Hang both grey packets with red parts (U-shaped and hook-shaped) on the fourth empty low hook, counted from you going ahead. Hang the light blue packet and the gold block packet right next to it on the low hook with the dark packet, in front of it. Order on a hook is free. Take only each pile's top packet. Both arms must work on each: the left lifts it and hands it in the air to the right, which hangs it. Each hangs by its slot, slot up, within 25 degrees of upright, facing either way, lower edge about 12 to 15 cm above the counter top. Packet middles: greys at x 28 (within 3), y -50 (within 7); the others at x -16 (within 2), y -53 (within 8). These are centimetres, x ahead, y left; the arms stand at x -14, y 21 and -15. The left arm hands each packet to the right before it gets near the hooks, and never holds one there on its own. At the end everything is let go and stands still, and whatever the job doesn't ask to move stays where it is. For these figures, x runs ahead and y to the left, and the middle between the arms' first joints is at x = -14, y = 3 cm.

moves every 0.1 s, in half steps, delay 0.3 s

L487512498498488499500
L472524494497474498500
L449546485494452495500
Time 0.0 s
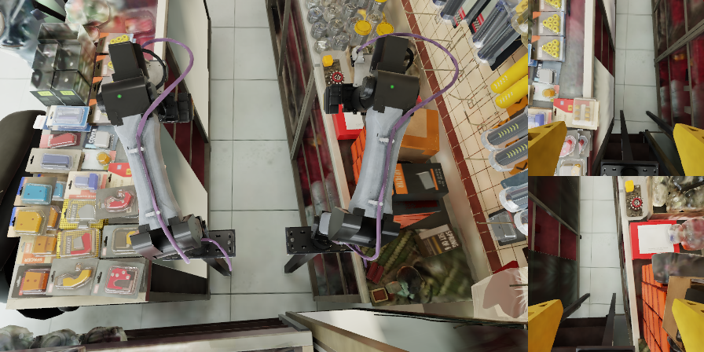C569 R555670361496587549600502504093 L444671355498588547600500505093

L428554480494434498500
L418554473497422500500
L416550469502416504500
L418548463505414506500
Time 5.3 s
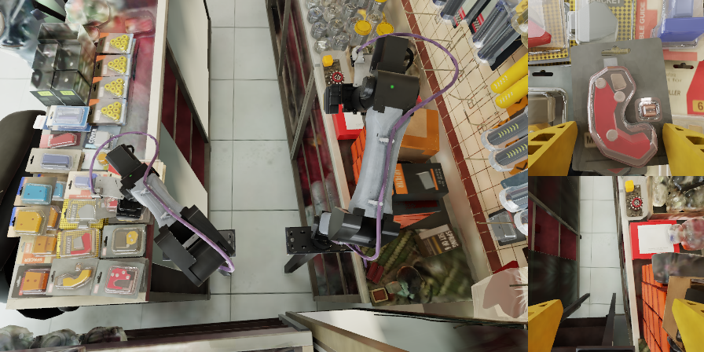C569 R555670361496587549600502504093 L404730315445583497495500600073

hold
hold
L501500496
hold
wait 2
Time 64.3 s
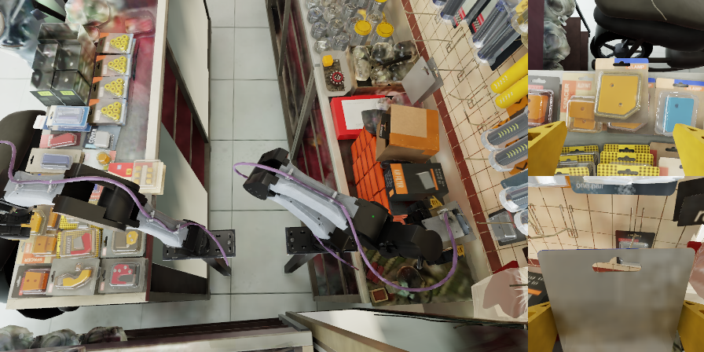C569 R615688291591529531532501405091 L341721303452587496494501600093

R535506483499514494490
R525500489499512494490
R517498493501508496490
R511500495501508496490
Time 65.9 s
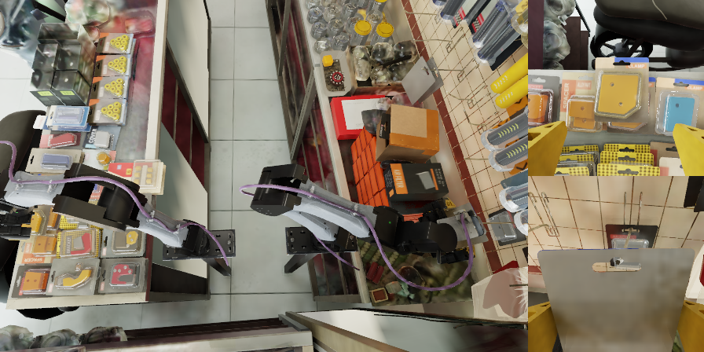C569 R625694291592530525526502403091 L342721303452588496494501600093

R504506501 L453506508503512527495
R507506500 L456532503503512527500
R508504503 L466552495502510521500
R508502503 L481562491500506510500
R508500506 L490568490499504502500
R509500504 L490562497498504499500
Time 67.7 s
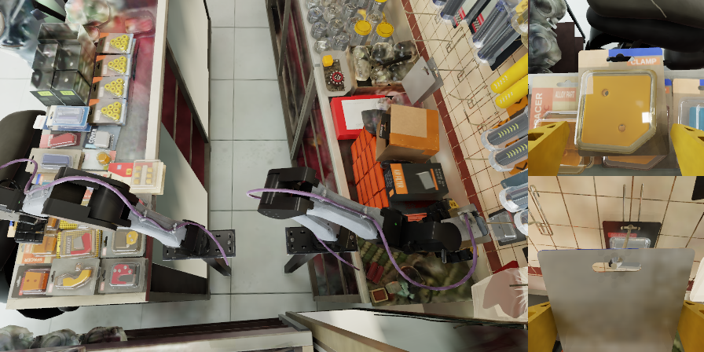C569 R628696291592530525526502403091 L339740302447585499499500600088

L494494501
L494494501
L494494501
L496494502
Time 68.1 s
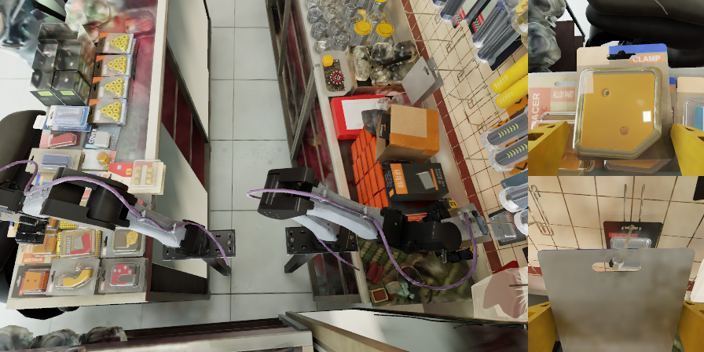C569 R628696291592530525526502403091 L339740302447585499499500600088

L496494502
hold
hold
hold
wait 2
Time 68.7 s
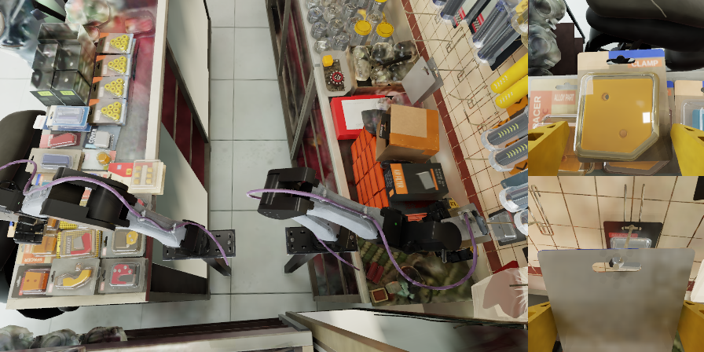C569 R628696291592530525526502403091 L338739302447585499499500600088

R510496500499502494490 L503502500498500499492
R519494501499502487490 L503502500498500499492
R527502500499504487490 L503500500498500499483
R528508498500506490490 L502502501498500499483
R533504499501508491490 L502500501498500499483
R536500499501508491490 L503500500500500497483
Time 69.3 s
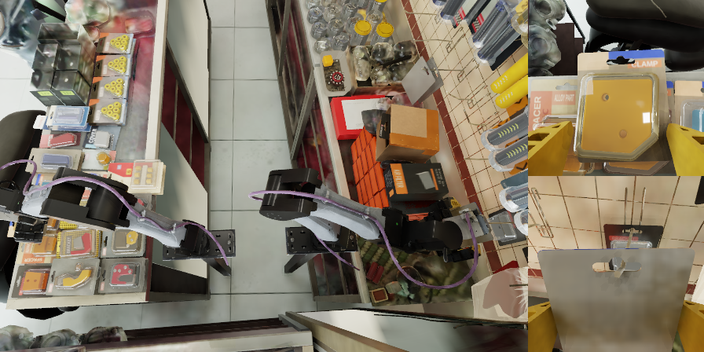C569 R630696292593528525526502403091 L338739302447585499499500600078

R534504500501506496490 L501498498501500498483
R533508502500506497490 L501498498501500498492
R522500501 L503496500501500498492
R513498499 L503494500498500499492
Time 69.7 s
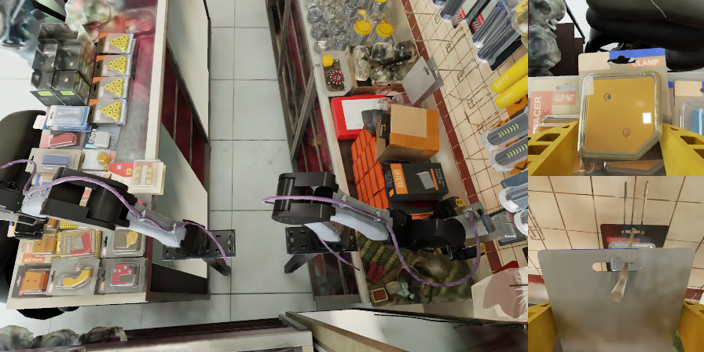C569 R636699293593527524524502403091 L338739302447585499499500600066

R505496494 L503476500
R504496495 L503460500
R504496495500502500514 L509420501
R504496495 L514384501
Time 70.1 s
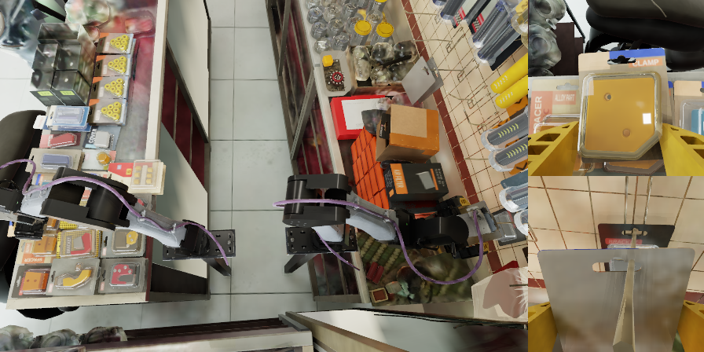C569 R638700294594525523523501403091 L338739302447585499499500600066

R495494494501502498500 L525352510502502504490
R487492493501504496500 L530330520505504506490
R473488490499504492500 L542350558513512507490
R458486489498506486500 L552386595518520503490
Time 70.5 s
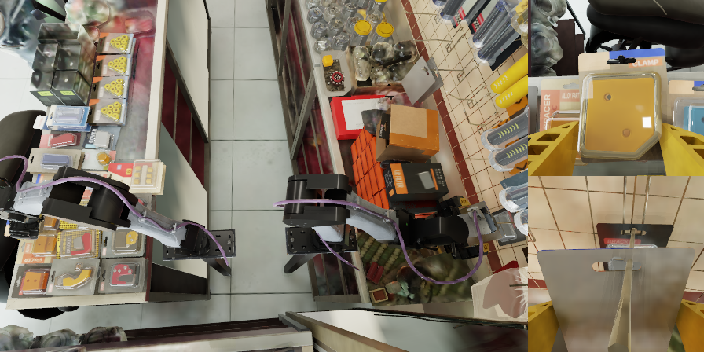C569 R638700293594526522523501403092 L338730302449586499499501600066

R451490486497504493500 L567428635526530499490
R450496481499502502500 L574450657531534498490
R439496478502498511500 L578450665536536499490
R423506484502492521500 L583444664539536501490
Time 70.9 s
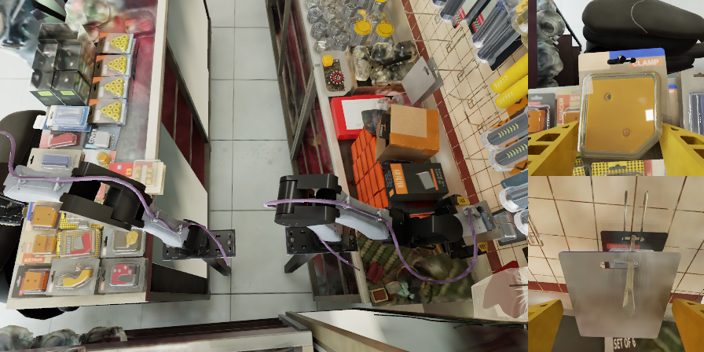C569 R634696293596519521521499402092 L342712314446584508509496600066

R413500491501488526500 L595444658541536498490
R410490499500484524500 L603444654542536496490
R413478511500480524500 L612446648544538495490
R415474522501476526500 L619446643542538493490
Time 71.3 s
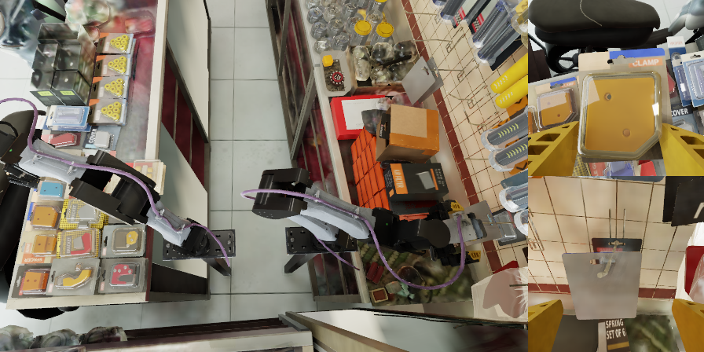C569 R625691286597519516516499401092 L352708340452582531530482594066

R427450546504472528500 L629442636543540492490
R433426565504468528500 L634438629543540492490
R446422592506464529500 L643434619543542489490
R454434608507460535500 L649432611541542488490
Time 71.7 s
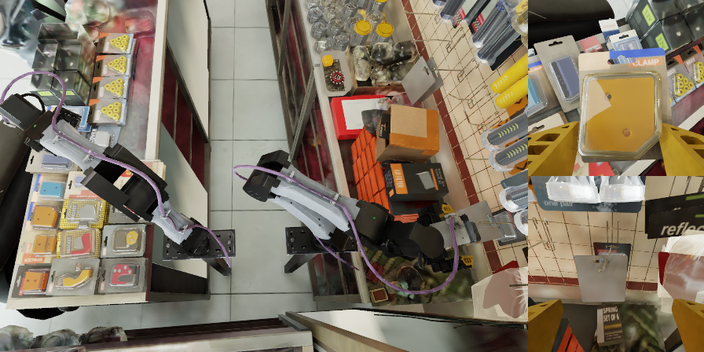C569 R614680284596524517518497402092 L370704364466578552547466581066

R462468631511456540500 L659432598539544484490
R468488630509462541500 L666432588539544481490
R463502629509468541500 L674432574537546480490
R459498621507474537500 L679430563535546479490
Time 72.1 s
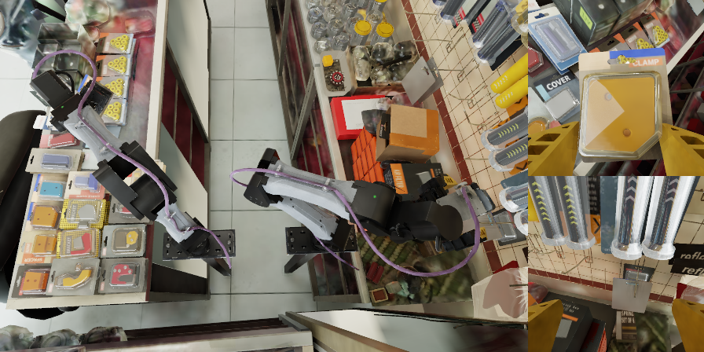C569 R609659301588528538541497409092 L392699382486571569561452563066

R450490617506478532500 L682428548534548477490
R444484615507478527500 L685428538533550475490
R434494618507476527500 L687428522530550472490
R433502619506474529500 L689428509528552471490
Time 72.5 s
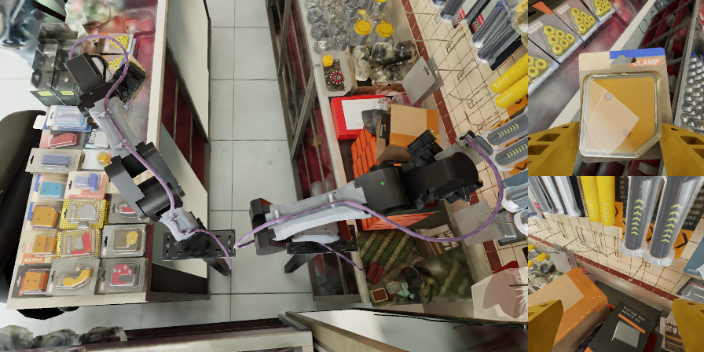C569 R601655327568537563566507425092 L418694395510563577568439541066

R423512620505470531500 L689428492527554470490
R416512619503468530500 L688426479524554470490
R396508612506466526500 L687426463522556469490
R384502609507464525500 L687426450521558468490
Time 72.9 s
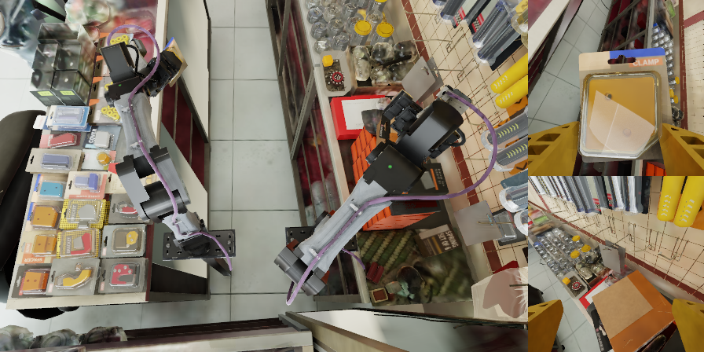C569 R588654351545543578580519443092 L447688399538553576566427518066

R369498595507464525500 L681428431516560467490
R365494587508466523500 L675428419514562468490
R363496576507468527500 L642436420513552472490
R368500570509470531500 L611444425510544475490
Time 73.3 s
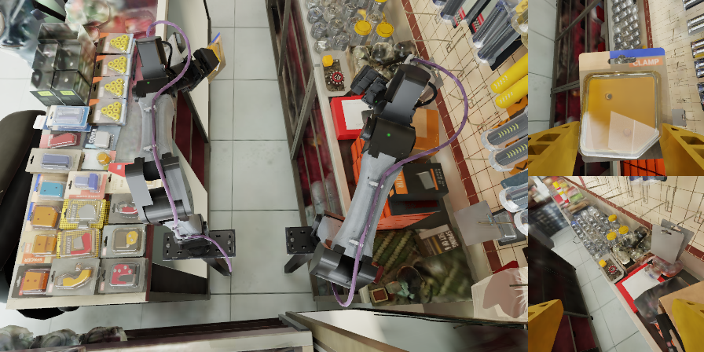C569 R567659371517550585588531464092 L475681395565543563558418496066

R386498565513474544500 L563458444509528481490
R397494566517474555500 L533466462509516487490
R405500562516472566500 L514472473509508491490
R403510558514464572500 L512474474507506493490
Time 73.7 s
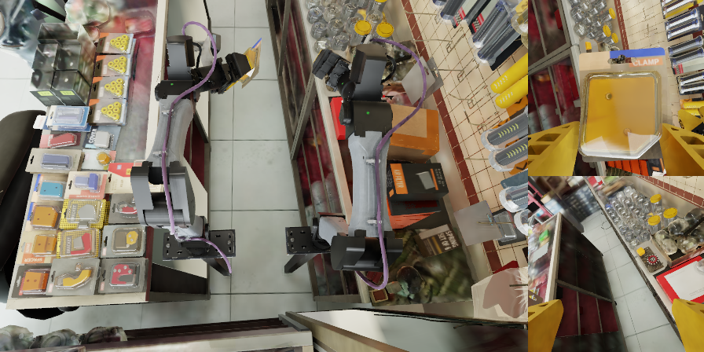C569 R545661383494549587588544482092 L495675387581534548546413483066

R403512545511458577500 L510474475509506494490
R401506534511452577500 L510474475509506494490
R404500517508446575500 L511476478509506494490
R409498503506442574500 L508484486505506496490
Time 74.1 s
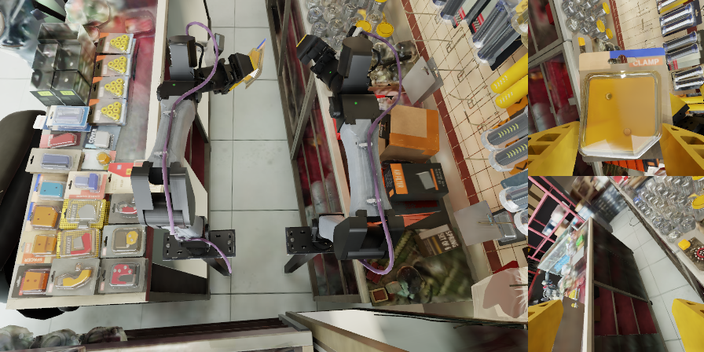C569 R533663393471537588571571494092 L495675387582533547545412482066

R414504482499436569500 L504496495
R419510466497432565500 L500504500
R428516445490428557500 L499506502
R437522430488424551500 L498506503
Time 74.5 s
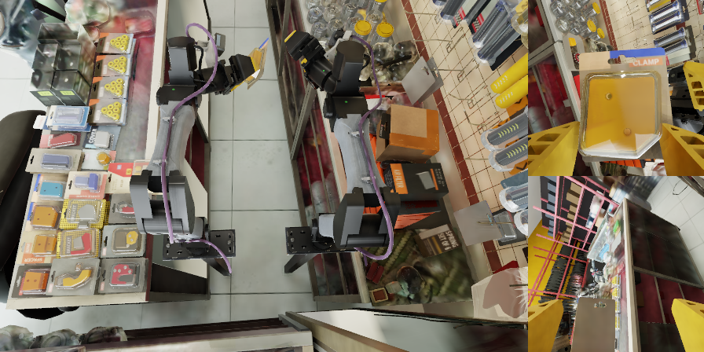C569 R519665396441519579540591508092 L496671384584528546542412477066

R454520427489432539500 L498506503
R467520429490442527500 L498506503
R483510445494460515500 L498506503
R493506463497474508500 L498506503
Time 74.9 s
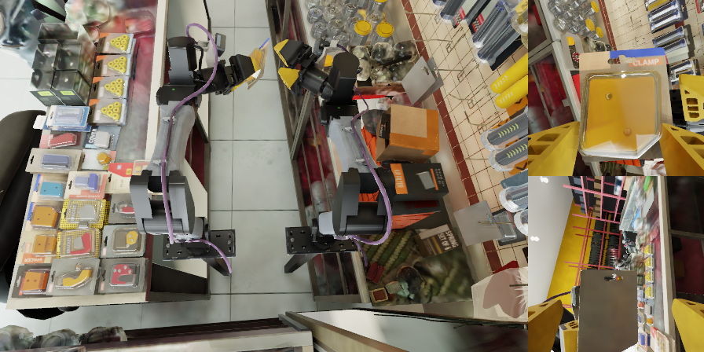C569 R509669390417503556510599510092 L497671384585528545542412477066

R499508477498486503500 L498506503
R505516486494492501500 L498506503
R506522492493494500500 L500506503
R507526493491496499500 L500506503
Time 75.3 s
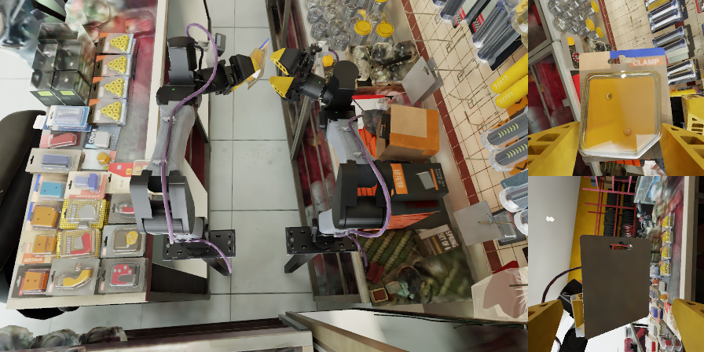C569 R506667384410496543501599511092 L497671384585528545542412477066

R505522496491496499500 L500506503
R502516497493498500500 L498504503
R500512500
R500510500
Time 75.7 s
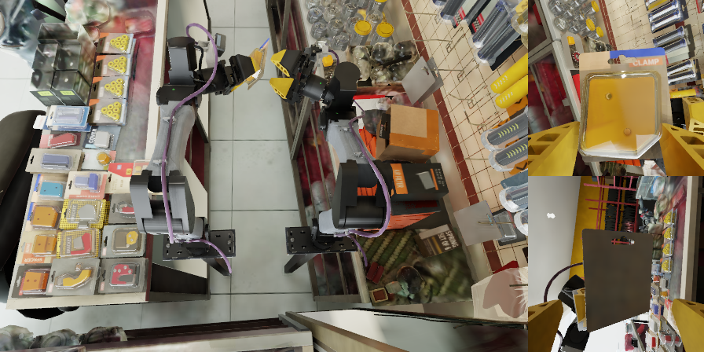C569 R507669383409496541501599510092 L497672384585529545542412478066

R502506501
R502504501
hold
hold
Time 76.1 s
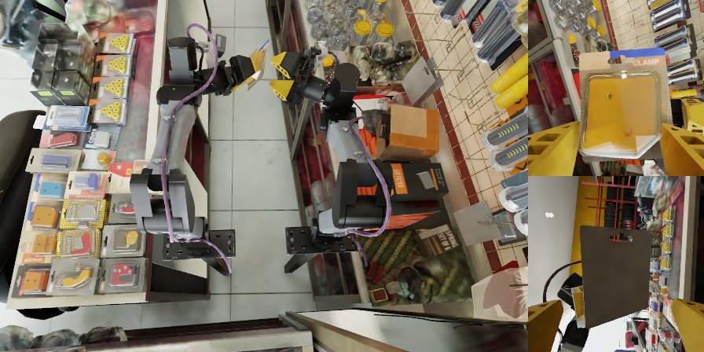C569 R507670383409497541501600509092 L497672384585529545542412478066

hold
hold
hold
hold
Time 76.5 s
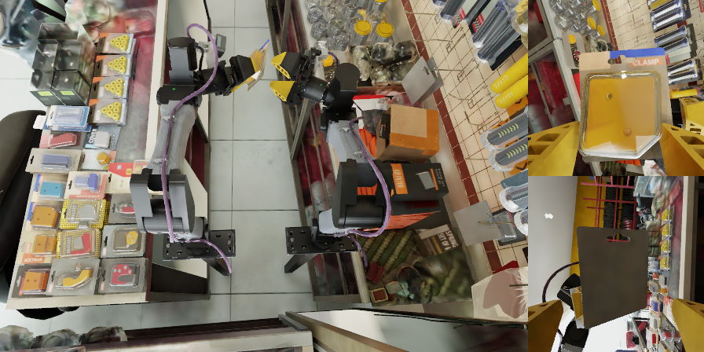C569 R507670383409497541501600508092 L497672384585529545542412478066

hold
hold
hold
L519500491500504500490
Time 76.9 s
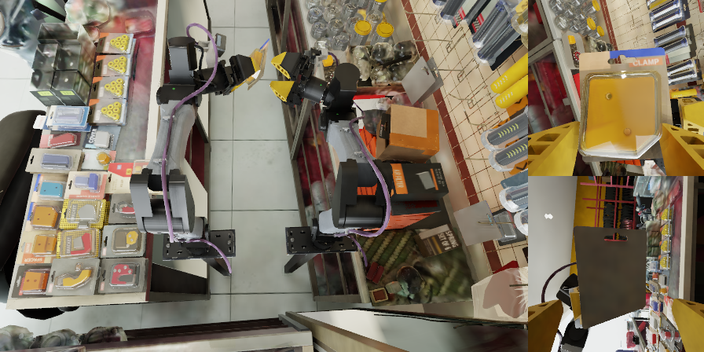C569 R507670383409498541501600507092 L497672384585529545542412478066

L536500481501510498490
L549500474501514498490
L556500471501516498490
L553500472501514498490
L551500470501514498490
L544500473501512498490
L539500474501512498490
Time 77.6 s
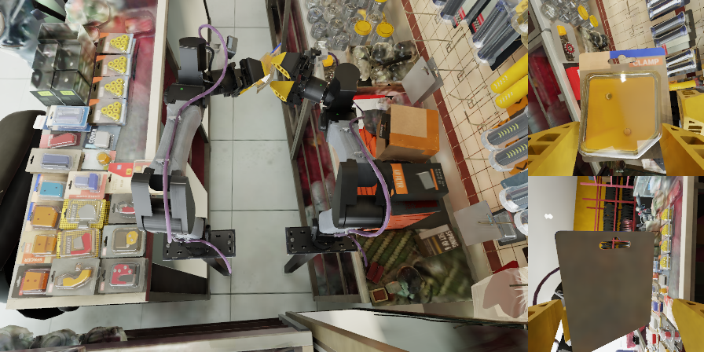C569 R507670383409498541501600507092 L505672380588529537540412474066

L525500483501506498490
L513500489
R500498500504500505500 L501502496500506493490
R500498500506498509500 L494502501499508484490
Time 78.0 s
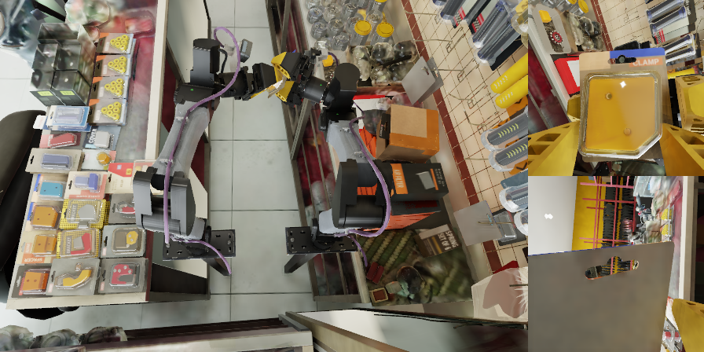C569 R507670383409498541501600507092 L512672376591529531538412471066

R500496500508498513500 L490504500496510478490
R497492500511498515500 L488508503493508473490
R498488499513498517500 L485506504491506471490
R498484496514496518500 L486500502491506471490
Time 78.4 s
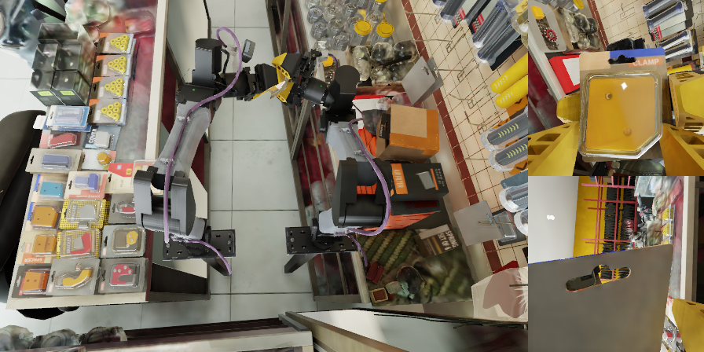C569 R507671383409495541498600508092 L512672376592526529534411470066

R498480496514498518500 L486494502492506470490
R498482496514498518500 L484492501492506470490
R498482496512500514500 L487492498495506476490
R497484498510500510500 L491492496499506484490
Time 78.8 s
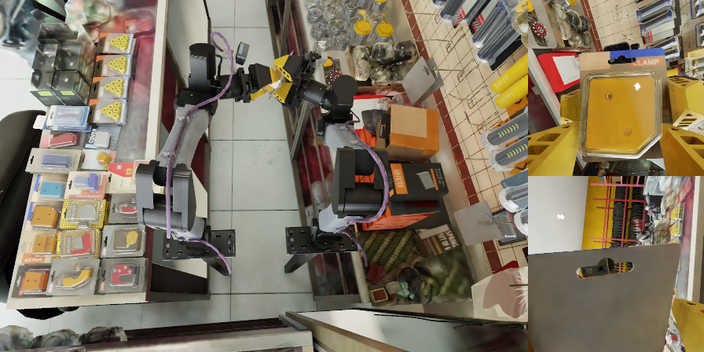C569 R507672383409487539490599511093 L510673378595516526522406476066

R498486499505502506500 L490490497501502491490
R499492502504502505500 L490494500
R498498503 L489500502
R499500504 L488502503
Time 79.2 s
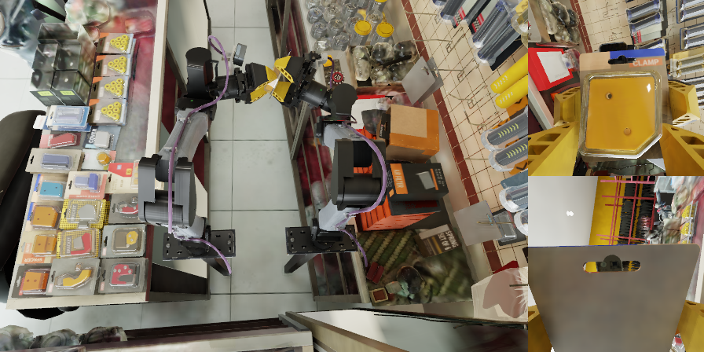C569 R507670382409481537486598515093 L510672377597508522513404477066

R498502506 L488502503
R501500506 L493502503
R499498504 L504502498
L506502495
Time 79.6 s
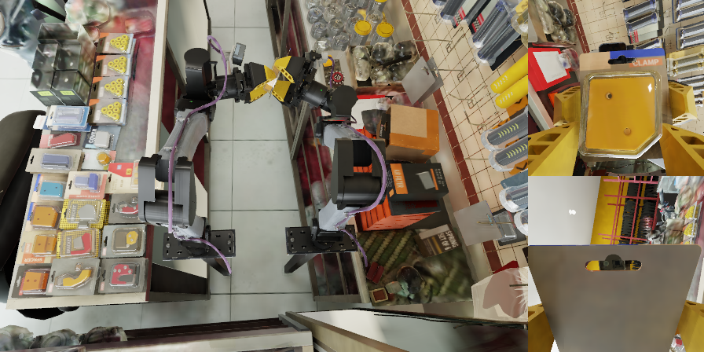C569 R508670382409480537485598515093 L508672378597506524512403477066

L506502495
L505502496
hold
hold
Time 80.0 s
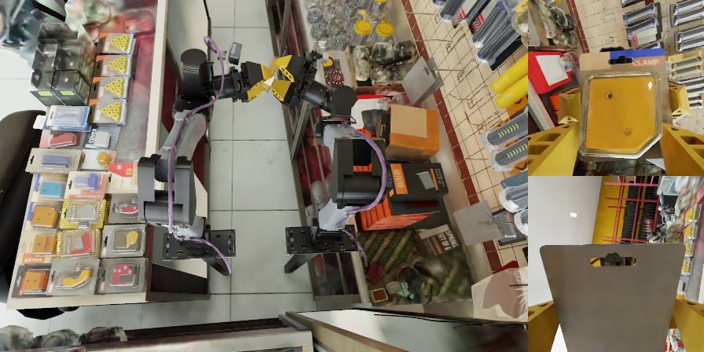C569 R508670383410480538484598515093 L507672378597506524512403477066

hold
hold
hold
hold
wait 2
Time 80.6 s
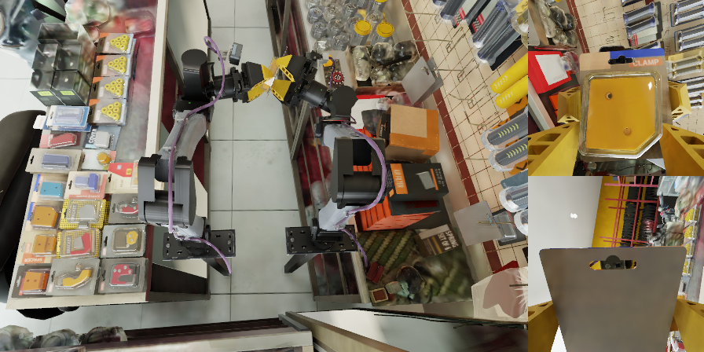C569 R508670383410479539484598515093 L508672378597506524512403477066

R498498499500500500492
R498498499500500500492
R500500497500500500483
R500500497500500500484
R500500497500500500485
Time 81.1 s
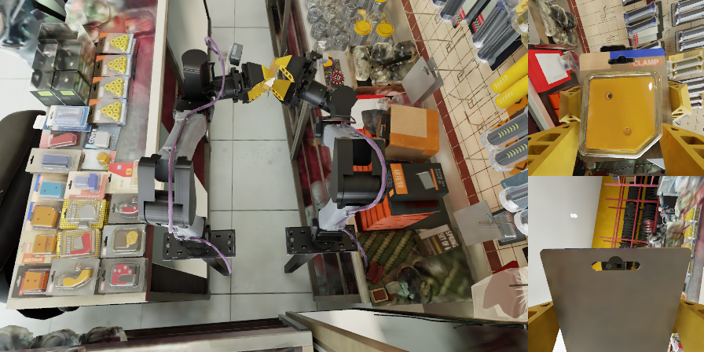C569 R508670383410479539484598515089 L508673378597506524512403478066

R500500497500500500492
R500500497500500500492
R498498499500500500492 L498498499502500501515
R498498499 L500496500503500500515
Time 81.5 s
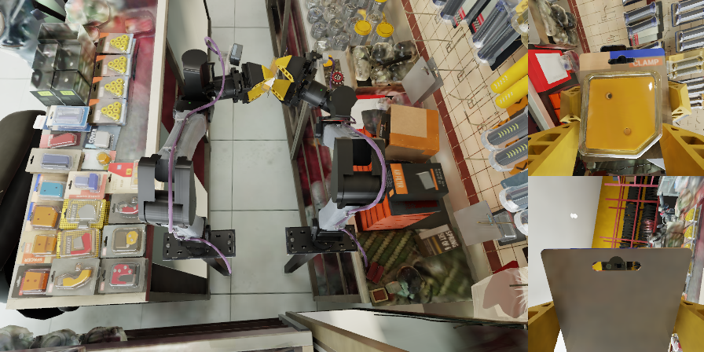C569 R508670383410479539484598515088 L508673378597506524512403478066

L500496500503500500511
hold
R503498500
R503498500
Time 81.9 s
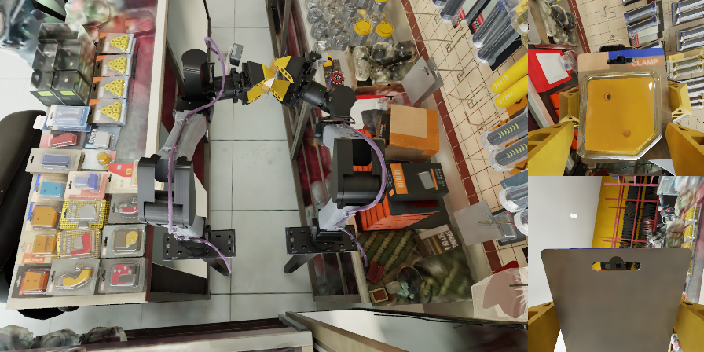C569 R507670383410480538484598515088 L508673378597506524512403477079

R503496500 L487496501
R503496500 L473496500
R509482521504512498490 L450494498
R515468541507524497490 L430492494
R529446568513546489490 L426492486497504500514
R541422589517562483490 L429492478497508500514
R551422589517570470490 L449488475498510499507
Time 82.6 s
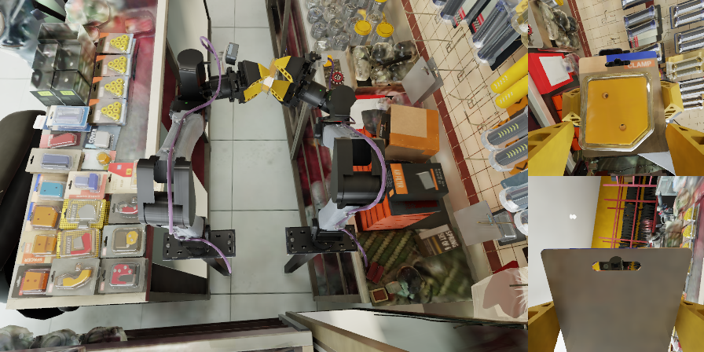C569 R508671385411481542485598513088 L502672379596506527513404476079

R556438583511574461490 L462488475500510497500
R559468565501570451490 L480492476498510496500
R561484549496568445490 L491490481498510496500
R566494525491560437490 L495486486498508496500
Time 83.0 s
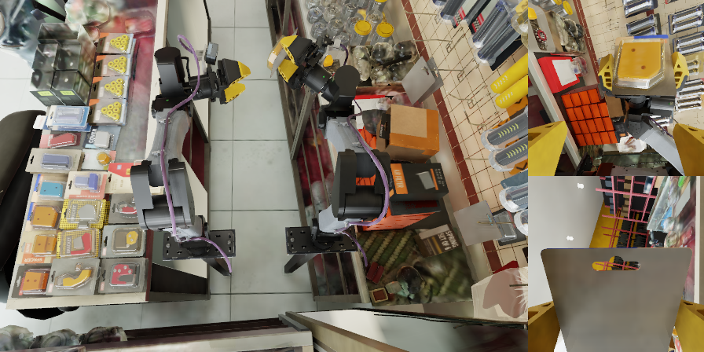C569 R514660396426485565501597524088 L492672378596508528515404477093

R566492504491554431490 L497484490498506496500
R569492481488546427490 L496482492501506496500
R567490465486542423490 L496482492501506496500
R568494448482534423490 L495484494500506497500
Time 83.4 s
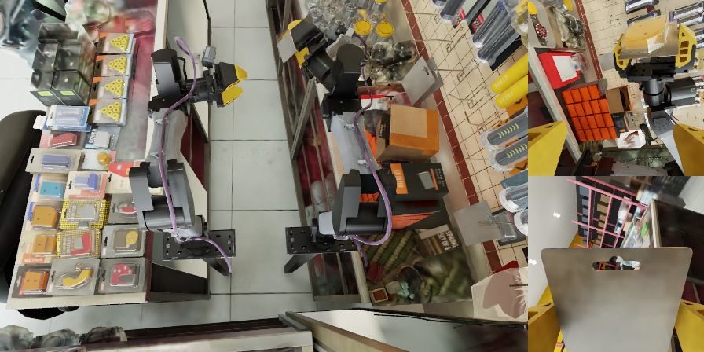C569 R523659402448506585534593514088 L492673376596508527514404478093

R567494435480528421490 L496488495
R576496422478524422490 L500498497
R581494413476522424490 L501508498
R601488412481524434490 L500510500
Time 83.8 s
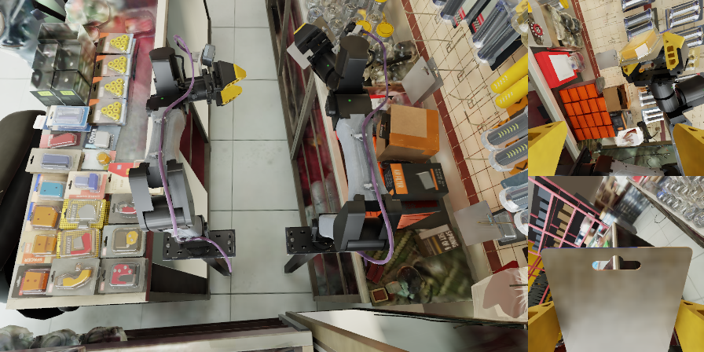C569 R533659396472530591566575496088 L491670376597506524512404476093

R621482415484528444490 L500510503
R647474414490536456490 L500508503
R656466415497540463490 L500508503
R651460404502540470490 L500508503
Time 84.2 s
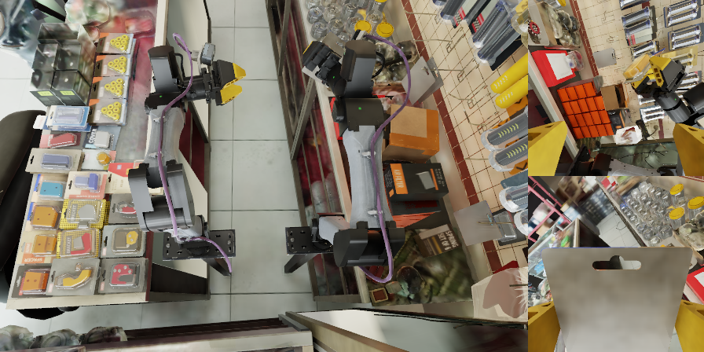C569 R546661382495547588585548479088 L491670375597506524512404476093

R641456397504540471490 L500508503
R625462386501540471490 L500508503
R611470381498538472490 L500508503
R593480372494538474490 L500506503
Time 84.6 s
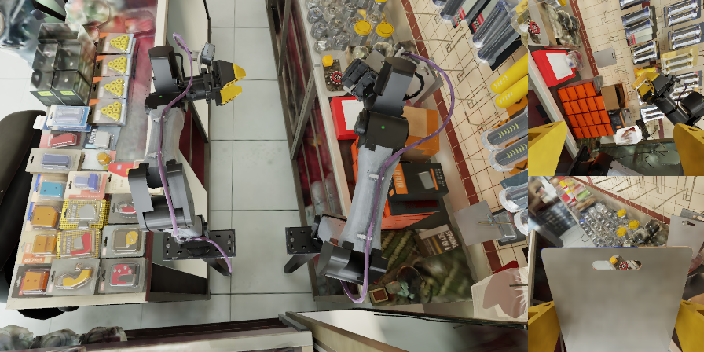C569 R573658367526549583583532455088 L491670375597506524512404476093

R583488365493538475490 L500508503
R566506368490534480490 L500506503
R561516369489532482490 L500506503
R548528376491526486490 L500506503
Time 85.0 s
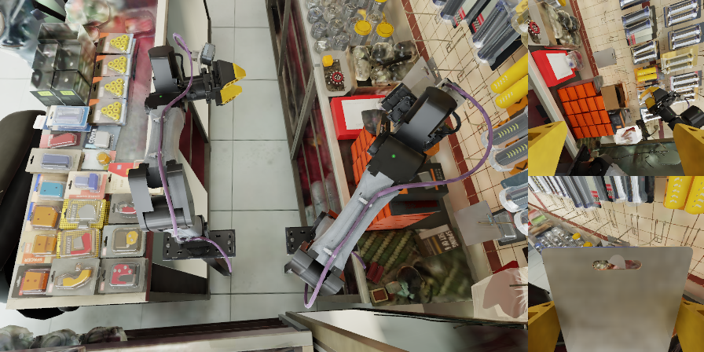C569 R593655343557545569569519431088 L491670375597506524512404476093

R539534382492520487490 L500506503
R523532390495516484490 L499506502
R511526399495512479490 L499504502
R504532416498508476490
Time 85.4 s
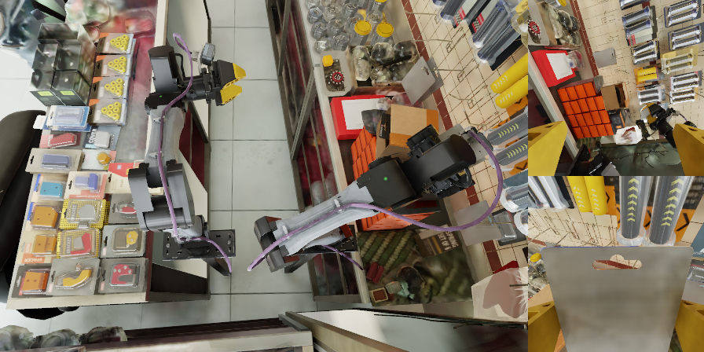C569 R605661316577546544545510411088 L491670375597506524512403477093

R504536426497504470490
R515554449498498469490
R525564459498496469490
R543556485497492470490
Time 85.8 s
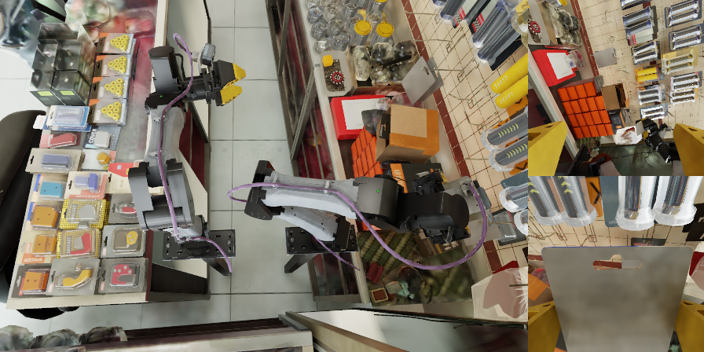C569 R606672294586545525525507403088 L491670375597506523512403477093

R556536498495492469490
R567502509494492468490
R575484515494496471490
R573474508496500475490
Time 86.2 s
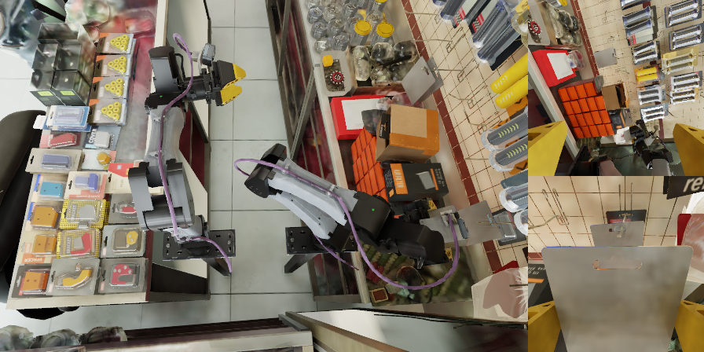C569 R609691288588542523522507403088 L491670375597506523512404477093

R567480499500504480490
R553482492501506481490
R544480495503504482490
R531476498503502482490
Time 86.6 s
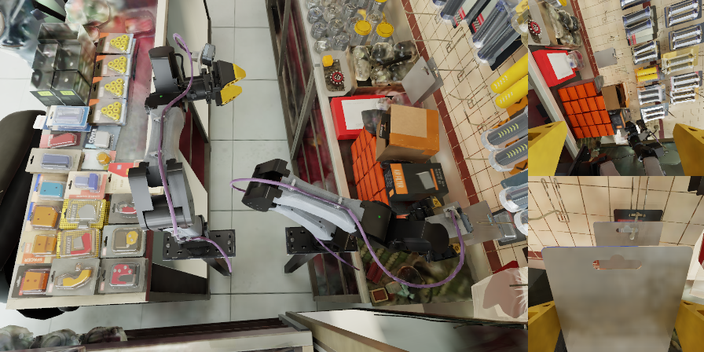C569 R618695291589538525526503403088 L491670375597506523512404477093

R526474502502500484490
R519472501502500487490
R518474503504498488490
R515476503504498488490
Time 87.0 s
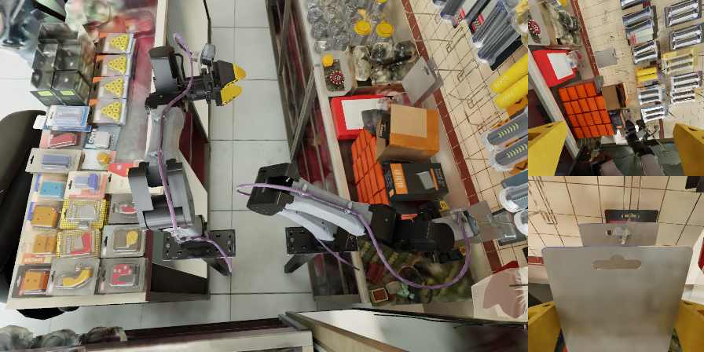C569 R621696290590536523524502403088 L491671375597506523512404477093

R512476504504498488490
R512476504504498491490
R511478505504498491490
R511478505504496491490
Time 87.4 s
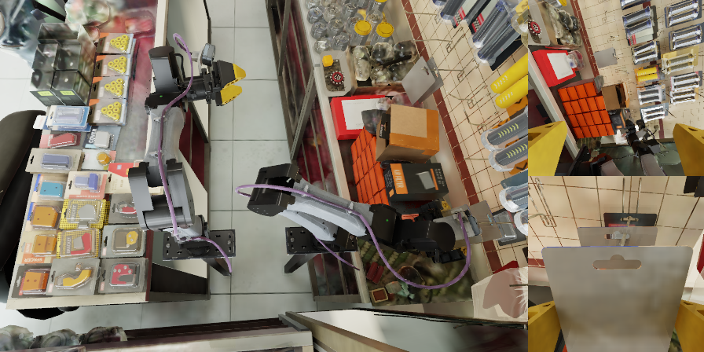C569 R622695290591535522523501403088 L491671375597506523512404477093

R508480503501498491490
R503486502501498496490
R500492503
R500496503
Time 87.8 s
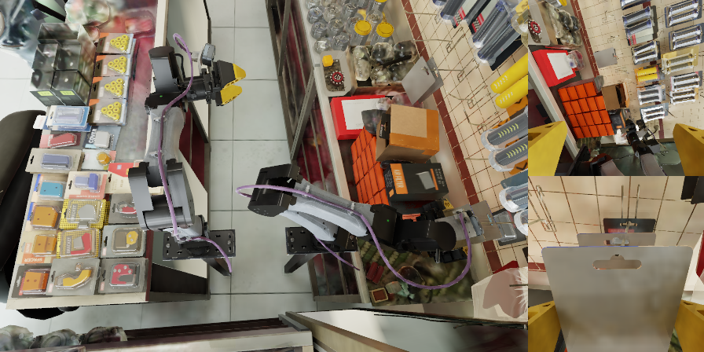C569 R623694290592532522523502403088 L491671375597506523512403477093

R500494503
R500494503
R500494503
R499494502
R499494502
